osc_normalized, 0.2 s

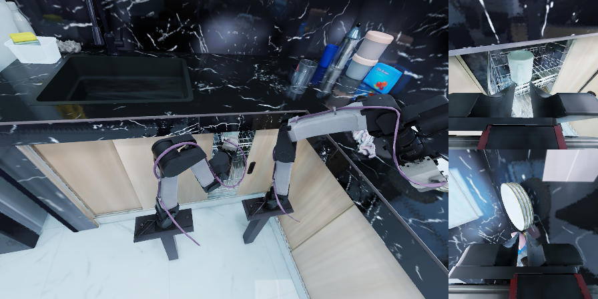R -113 -520 69, -30 -77 -56, 21 52 -83, 15. L 249 -79 -187, 91 -38 16, -39 -92 -1, 33. Camera -331 150 416, 65 -24 -72, -22 -97 11

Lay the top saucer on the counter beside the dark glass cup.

[-0.013, -0.014, -0.020, -0.003, 0.002, 0.000, 0.66, 0.000, 0.000, 0.000, 0.000, 0.000, 0.000, 0.21]
